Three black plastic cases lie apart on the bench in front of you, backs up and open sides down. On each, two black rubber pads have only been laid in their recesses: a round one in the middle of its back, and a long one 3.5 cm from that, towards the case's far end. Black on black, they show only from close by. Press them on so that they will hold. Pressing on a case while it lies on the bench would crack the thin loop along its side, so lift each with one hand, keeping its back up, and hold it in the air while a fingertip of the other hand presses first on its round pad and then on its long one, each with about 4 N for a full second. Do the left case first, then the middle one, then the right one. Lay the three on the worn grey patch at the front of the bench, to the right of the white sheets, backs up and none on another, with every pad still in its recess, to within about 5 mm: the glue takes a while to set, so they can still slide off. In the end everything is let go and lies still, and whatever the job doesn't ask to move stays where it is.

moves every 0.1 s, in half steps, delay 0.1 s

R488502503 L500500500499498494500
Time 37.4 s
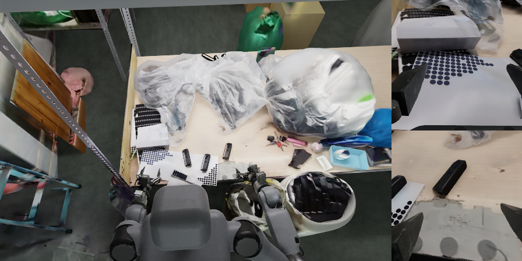C559 R576821382477561576596501528089e614770236 L441818380511528595599500488088e421791217

R477504507 L500500498497496490500
R443510513e523496536 L496500497493492479488
R420512520502502500500e527502553 L493496495492490469488e504498498
R394518521502500500493 L491494495489488463479e502498498
R382518525500498502493 L491498493487486461485
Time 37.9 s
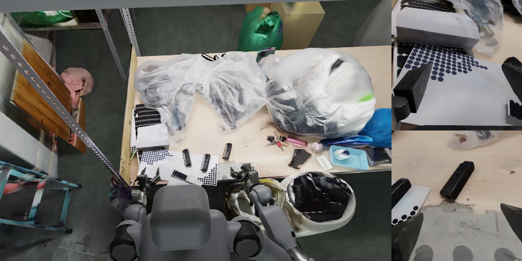C559 R566823385480561577597499525088e616772244 L441818379512531594598480494077e424791217

R378516527500498502491e488558582 L491494493489484459480
R379512531502500502495e481558587 L491494493489484459486e508500497
R378514527502498502494 L489496493489484459480e490496499
R379518529502500502500 L493498493489488461486
R381518529502502502494e437568578 L493498493489486459480
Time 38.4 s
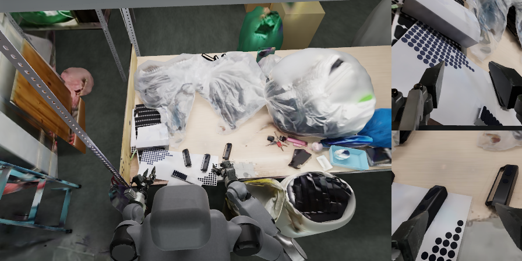C559 R539828392482560578597499524077e609788261 L440818377513537592583445510049e427792216

R379518529500500504495e440556582 L489496493489484459486e508502499
R383518531502500502494 L489494495489484459480e490498501
R385518528 L489496493487486461486
R380522525500500502494e423540574 L491496493489486459480
R385520528500502500495e429530581 L489492495491486459487e496500502
